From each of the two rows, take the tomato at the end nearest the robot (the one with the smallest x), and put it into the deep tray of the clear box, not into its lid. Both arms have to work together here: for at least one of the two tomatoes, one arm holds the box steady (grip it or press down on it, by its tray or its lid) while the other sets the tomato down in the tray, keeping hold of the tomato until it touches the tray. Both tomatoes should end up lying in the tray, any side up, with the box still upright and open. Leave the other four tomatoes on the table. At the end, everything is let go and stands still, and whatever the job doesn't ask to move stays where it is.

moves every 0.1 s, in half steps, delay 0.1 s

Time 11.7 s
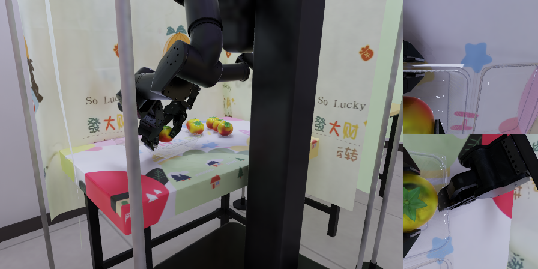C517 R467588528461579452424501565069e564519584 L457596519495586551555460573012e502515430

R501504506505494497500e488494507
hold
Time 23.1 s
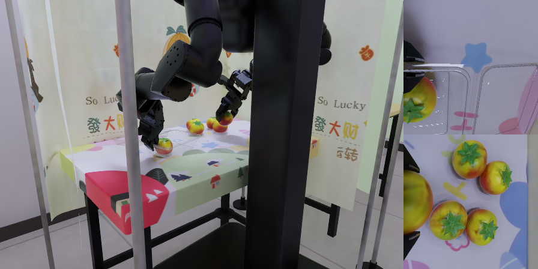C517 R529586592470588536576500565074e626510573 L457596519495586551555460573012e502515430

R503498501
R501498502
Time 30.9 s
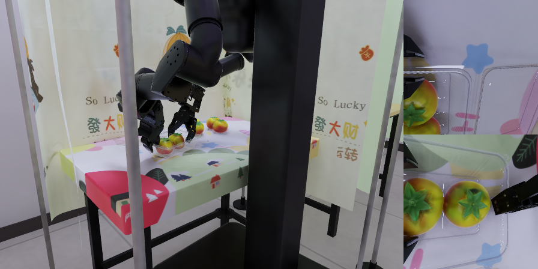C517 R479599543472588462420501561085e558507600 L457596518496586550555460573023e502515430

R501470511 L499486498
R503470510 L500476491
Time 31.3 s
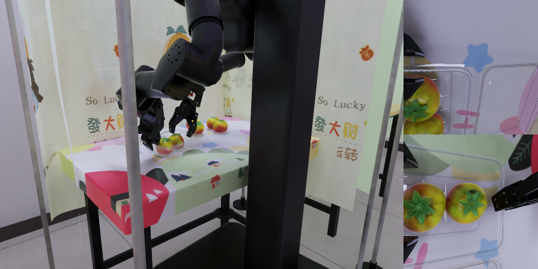C517 R480593545472588462420501561085e560504603 L458594517496586551555460573026e503514429

R502470508 L499472485
R501480506 L497482490
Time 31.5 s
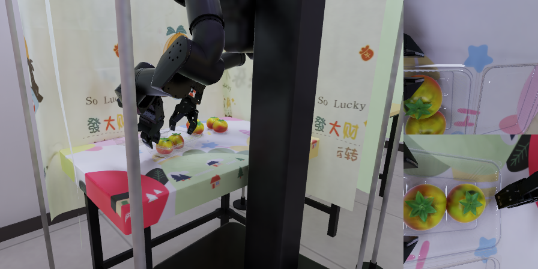C517 R480591546472588462420501561085e561503604 L458592516496586551555460573026e503514428

R502480508 L497482490
R505474509 L500476488
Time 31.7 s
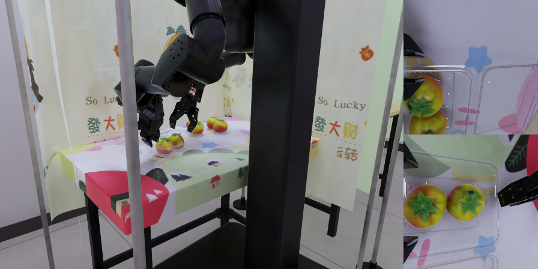C517 R481588546472588462420501561085e561502605 L458589514496586551555460573026e504513427

R503468510 L499474485
R502468508 L496474484
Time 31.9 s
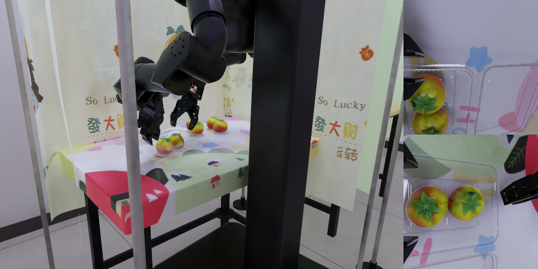C517 R481586547472588462421501561085e562501607 L458587513496586551555460573026e505512425

R503470510 L497474486
R501480506 L497482490
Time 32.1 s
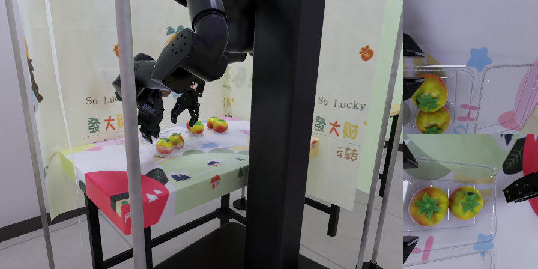C517 R482583548472588462421501561085e562500608 L458585512496586551555460573026e505511424

R500490504 L498492496
hold
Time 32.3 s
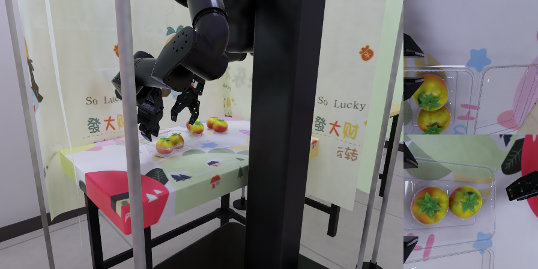C517 R482581548472588462420500561085e563499609 L458583511496586551555460573026e505510424

hold
hold
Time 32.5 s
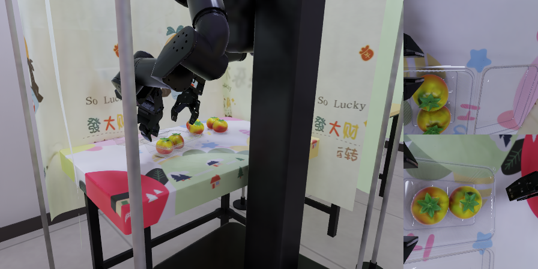C517 R482581548472588462420500561085e563499609 L458583511496586550555460573026e505510424

hold
hold
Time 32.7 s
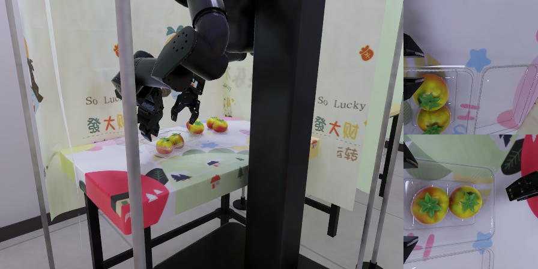C517 R482581549472588462420500561085e563499609 L458583511496586551555460573026e505510424

hold
hold
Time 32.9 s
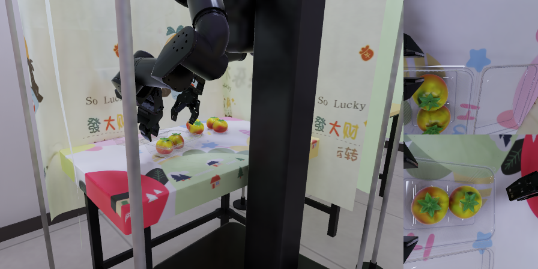C517 R482581549472588462420500561085e563499609 L458583511496586551555460573026e505510423

hold
hold
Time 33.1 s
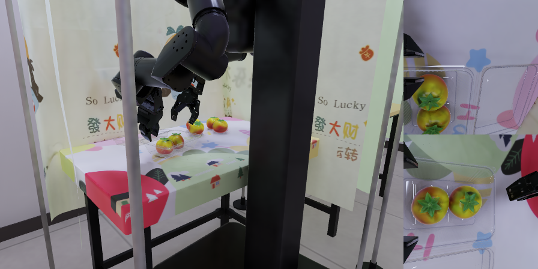C517 R482581549472588462420500561085e563499609 L458583511496586551555460573026e505510423

hold
hold
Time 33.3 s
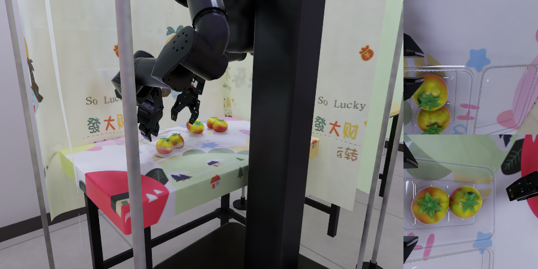C517 R482581549472588462420500561085e563499609 L458583511496586551555460573026e505510423

hold
hold
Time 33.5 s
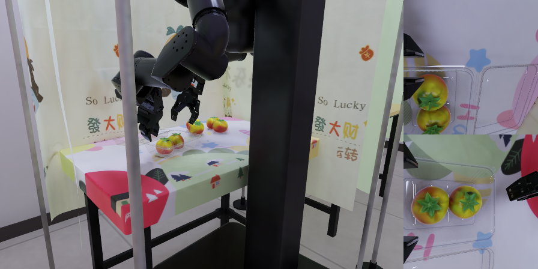C517 R482581549472588462420500561085e563499609 L458583511496586551555460573026e505510423

done
